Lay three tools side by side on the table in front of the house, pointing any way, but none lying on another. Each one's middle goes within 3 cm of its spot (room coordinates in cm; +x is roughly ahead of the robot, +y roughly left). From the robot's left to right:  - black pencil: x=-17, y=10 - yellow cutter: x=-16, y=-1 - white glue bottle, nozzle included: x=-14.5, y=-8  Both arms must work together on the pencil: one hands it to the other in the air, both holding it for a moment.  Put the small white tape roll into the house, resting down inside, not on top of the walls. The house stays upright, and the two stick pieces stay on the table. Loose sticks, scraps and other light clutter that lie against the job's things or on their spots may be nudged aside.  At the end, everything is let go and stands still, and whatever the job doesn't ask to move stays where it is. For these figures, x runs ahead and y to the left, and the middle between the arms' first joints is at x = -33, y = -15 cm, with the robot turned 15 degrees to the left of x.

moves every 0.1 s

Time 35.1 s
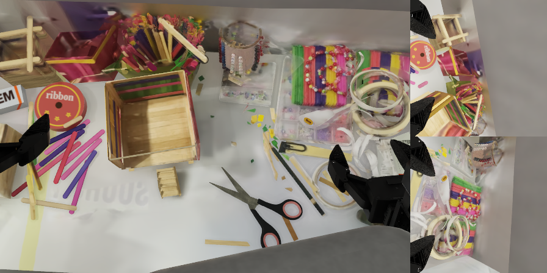C574 R568692305494555583600499508093e580643167 L428662311527558577594501467093e429652192

R493507496497495499487
R485514492495491499487
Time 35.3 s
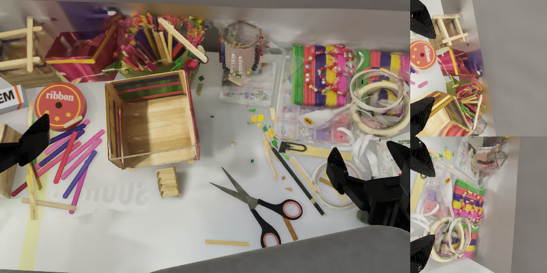C574 R566694303491557581599498513088e582643167 L428662311527558577594501467093e429652192

R479521488493486498471
R475525485492484497476e531495512
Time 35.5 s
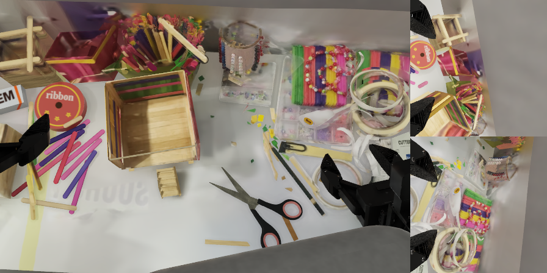C574 R562699300483562577597498523072e586642169 L428662311527558577594501467093e429652192

R475526485491483497465
R473526485491482498475
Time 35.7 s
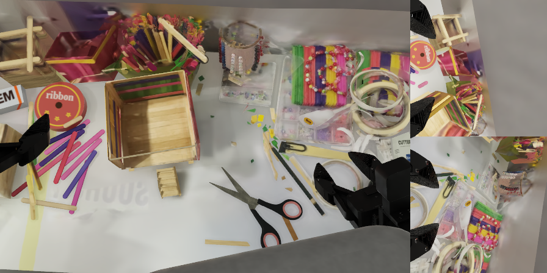C574 R556705297475567570594498535053e593641173 L428662311527558577594501467093e429652192

R474525487491483497466
R474526486491483497476
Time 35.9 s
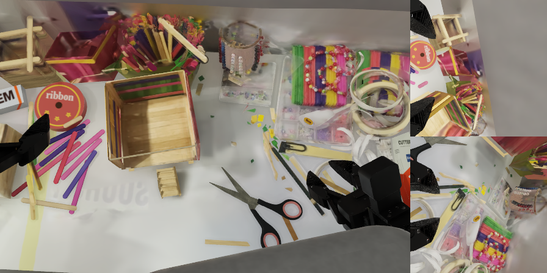C574 R551710294469572562589499546035e597641177 L428662311527558577594501467093e429652192

R478519490494486498475
R485515492495490498484
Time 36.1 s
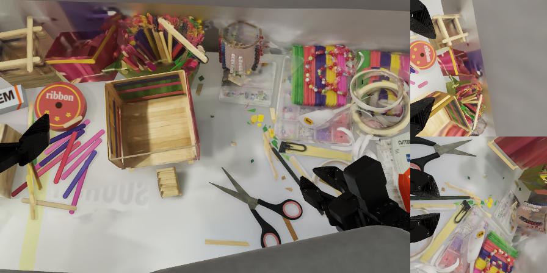C574 R547714291465575555584500554021e600642181 L428662311527558577594501467093e429652192

R492508496497495499491
R497502500
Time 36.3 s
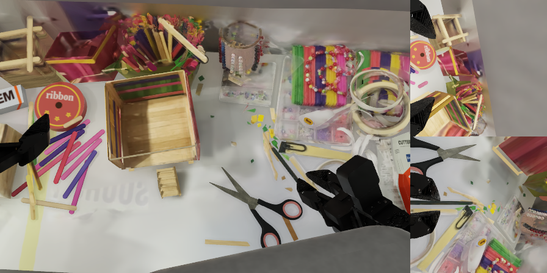C574 R546715291464576553583500556015e601642183 L428662311527558577594501467093e429652192

hold
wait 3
R493502504
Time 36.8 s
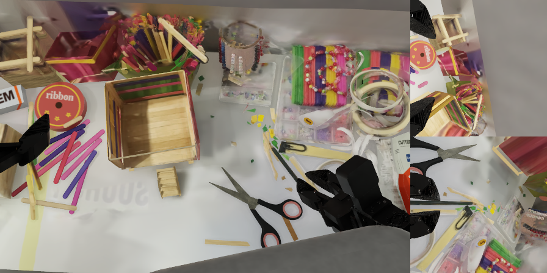C574 R545716291464577553583500556015e600642183 L428662311527558577594501467093e429652192

R485505507
R486508508
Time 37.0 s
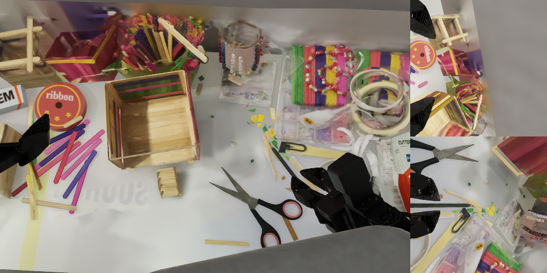C574 R543716292464577553583500556015e599644185 L428662311527558577594501467093e429652192

R492511506
R498510504
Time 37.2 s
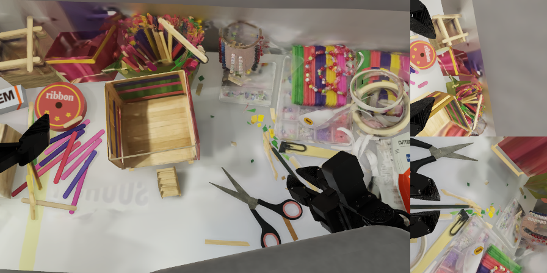C574 R542719293464577553583500556015e598645186 L428662311527558577594501467093e429652192

R498508502
R499507502
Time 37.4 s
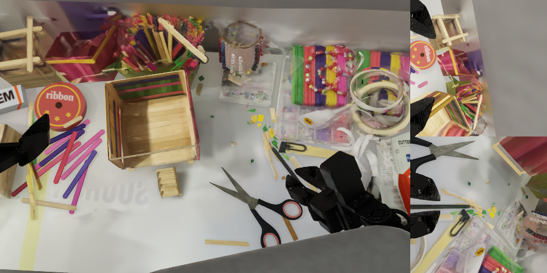C574 R542721294464577553583500556015e597645187 L428662311527558577594501467093e429652192

R499507501
R500504501
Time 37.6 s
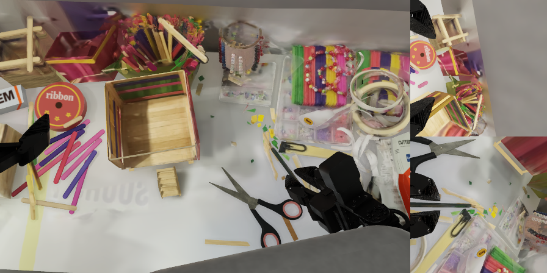C574 R542722294464577553583500556015e597645187 L428662311527558577594501467093e429652192

hold
hold
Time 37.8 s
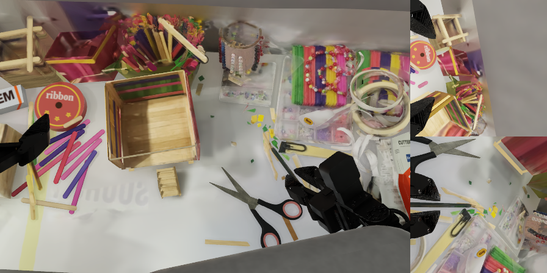C574 R542722294464576553583500556015e597645187 L428662311527558577594501467093e429652192

hold
R499500500500499500485
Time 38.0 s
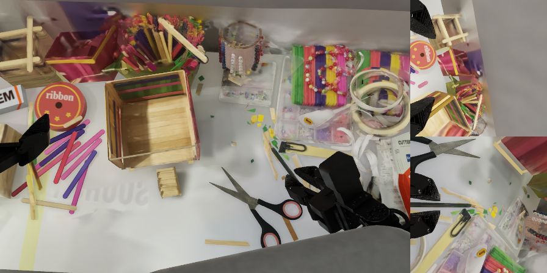C574 R542722294464576553582500557012e597645187 L428662311527558577594501467093e429652192

R499500500500499500485
R500500499500500500491
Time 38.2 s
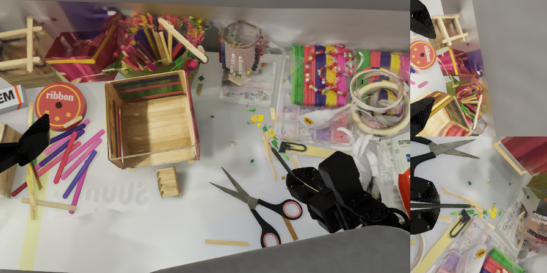C574 R541722294463576553582500557007e597645187 L428662311527558577594501467093e429652192

R500500499500500500494
R500500500500500500494
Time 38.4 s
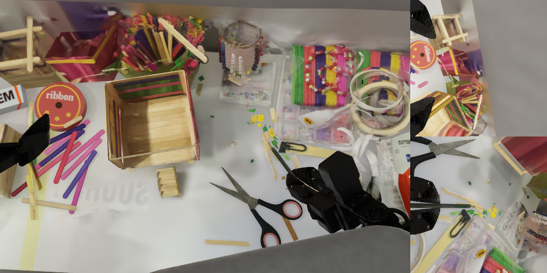C574 R541722294463576553582500557007e597645187 L428662311527558577594501467093e429652192

R500500500500500500494
R500487500 L503501494500503500500
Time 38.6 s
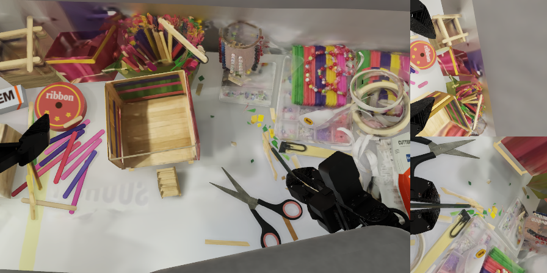C574 R541722294463576553582500557007e597645187 L428662311527558577594501467093e429652192

R500473500 L506503487500506500500
R489460493498501505494 L508506477500510500487
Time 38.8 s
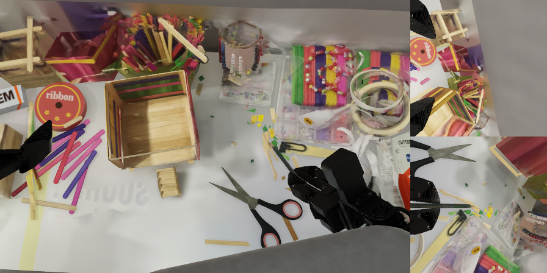C574 R541715293463577552582502557007e597645187 L431663308532558575592501460092e429651187

R478456485495503509494 L510507471500513500487
R463465476493504514494 L509510466499513500480e491478461
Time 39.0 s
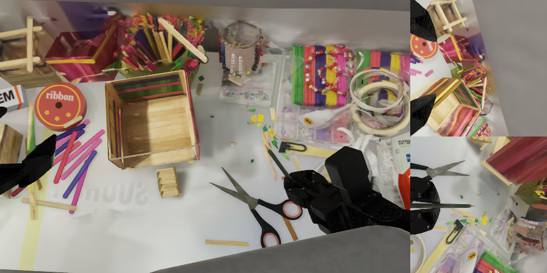C574 R535707289458576549583511554007e595646184 L434663302540557572587501450082e429648180

R455475472492505518494 L510511463498514500485e487474460
R453483465489505518494 L509513462498516501482
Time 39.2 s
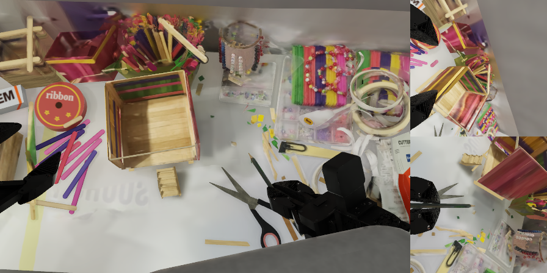C574 R528704284452574546583521552007e590647181 L436665296546557568583501444073e427644174

R454483466489504517494 L512512464499517501487
R453483471492495511494 L515514466499517501483
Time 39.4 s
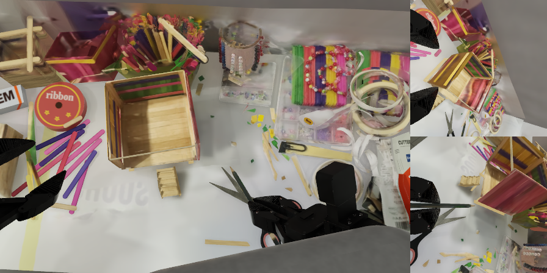C574 R516700275443572540580537547007e582648178 L440667288556557560572501431062e425638168

R454485474494487504494 L518516468499517500488e476471479
R462486488499479496494 L522518471498518500485e469472487
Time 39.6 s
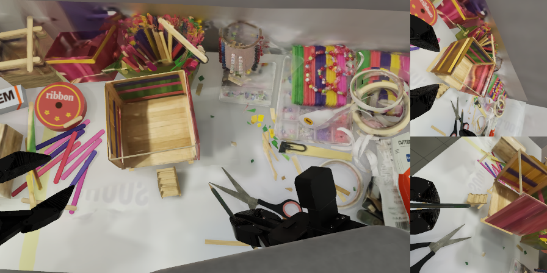C574 R508699269439573529574540554007e582651183 L445670282563557553563501423053e421633164

R472488498504475490494e517512568 L524521471497519502490
R482492505507474487494e531502584 L529521477498519501488
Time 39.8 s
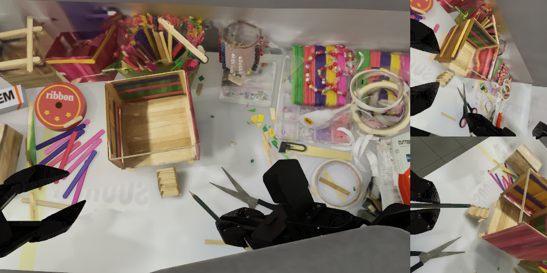C574 R503697267440577520565533568007e585652198 L450673277569559543552501415046e416630164

R485495506507474487494 L530522482499519501492
R490497509507474485494 L532522486499519501490
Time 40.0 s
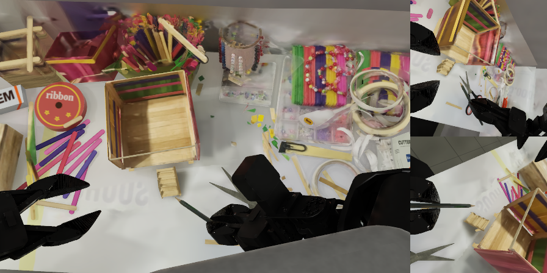C574 R499696267444582513554525580007e591650216 L456678274573559533540501409041e412630166

R490497508507474485494e514468599 L533522490499519501493
R491497508507474485494 L534522492499518501492
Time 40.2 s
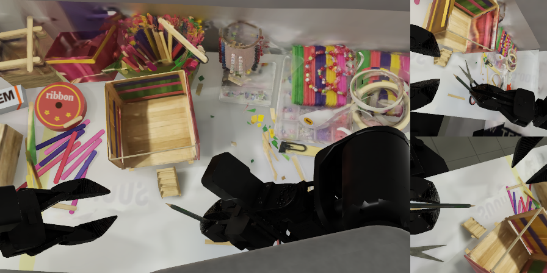C574 R497695268450587507541517590007e593644235 L463682272576560523528501404036e408631171

R490498507507474485494 L534522493499518501495
R488496507507474485494 L530519493499516501494
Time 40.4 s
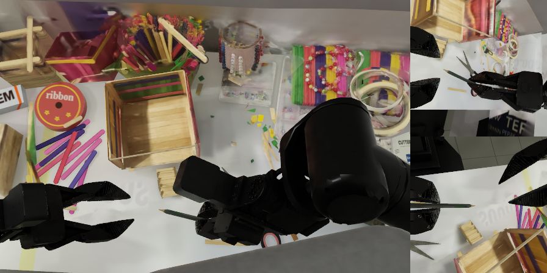C574 R494695268458591502525509596007e589636251 L469687271578561514517501401033e405633177

R489497507507474485494 L526517494500514501500
R491497506506479487494 L520512496500511500500
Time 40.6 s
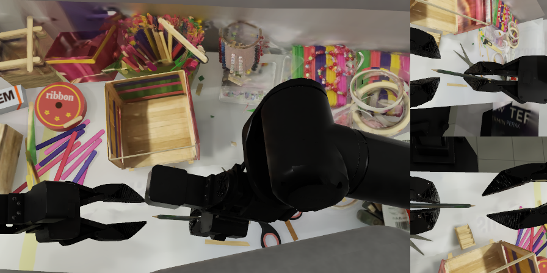C574 R492695268465594499512506599007e584629261 L473689270578562508510501400030e403635181

R494498506506483490494 L514509497499508500500
R498499503503491495494 L507505499500504501500
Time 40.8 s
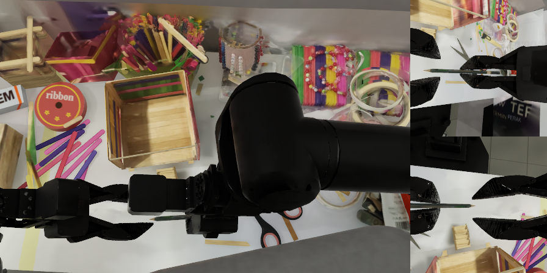C574 R491694269473596499499501600007e578622268 L476691270579562503503500400030e402636185

R500499503502497498494e496488509 L503502499
Re500493504
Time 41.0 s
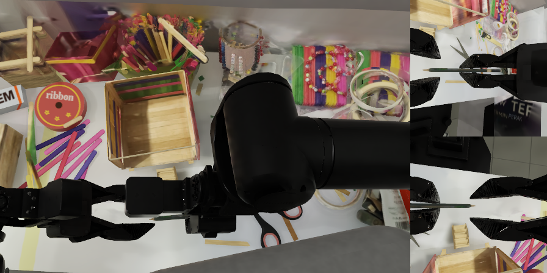C574 R490694270473596499497500600007e577620270 L476691270579562502503500400030e402636185

R501500502
hold
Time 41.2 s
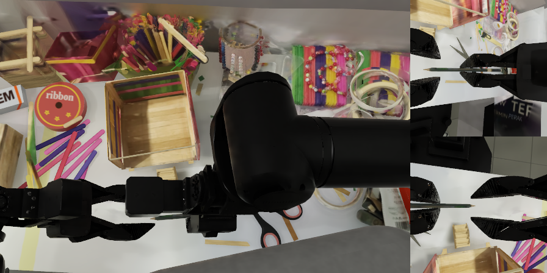C574 R491694270474597500497500600007e577620270 L476691270578562502503500400030e402636185

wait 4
L508505499
L516510499
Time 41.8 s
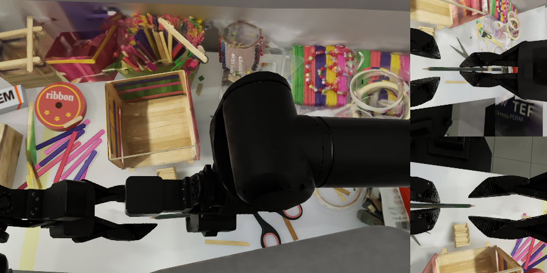C574 R491694270474597500497500600007e577619270 L478693269578562503502501400030e403637186

L521512498
L521512498
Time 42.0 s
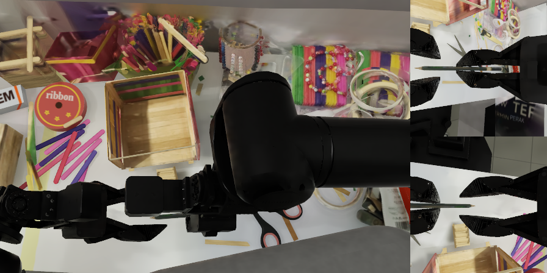C574 R491694270474597500497500600007e577619270 L482695269578563503502501400030e404638187

L513507499499499499470
L505502499499499499470
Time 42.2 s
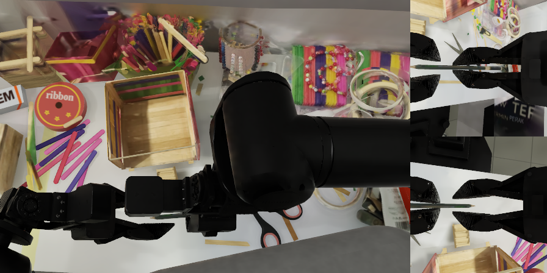C574 R491694270474597500497500600007e577619270 L484696269578562502503500400014e405639187

L501500500500500499479
L500500500500500499494
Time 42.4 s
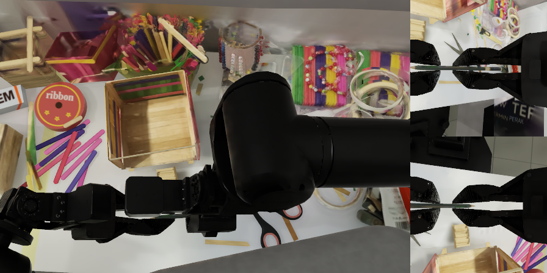C574 R491694270474597499497500600007e577619270 L484697269578562503503501400007e405639187

L500500500499500500494
L500500500499500500494
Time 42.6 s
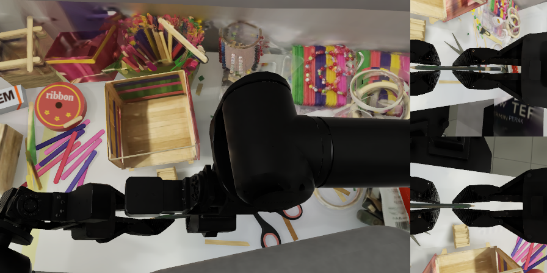C574 R491694270474597499497500600007e577619270 L484697269579562502503500400007e405639187

hold
hold
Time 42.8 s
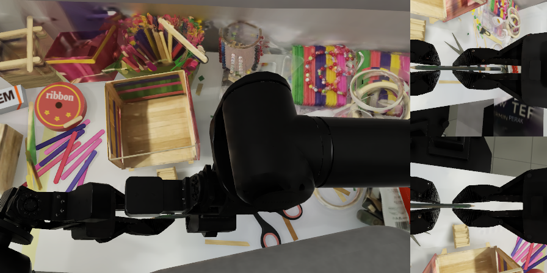C574 R491694270474597499497500600007e577619270 L484697269579562502503500400007e405639187

hold
hold
R500500500500500500524
